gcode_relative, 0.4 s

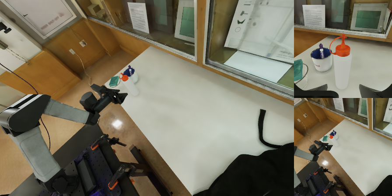R 446 222 113, 96 21 -20, 22 -97 4, 74. Camera 409 -328 617, 17 60 -79, 70 -64 -33

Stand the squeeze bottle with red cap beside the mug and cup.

G91 G1 X-0.3 Y0.3 Z0.8
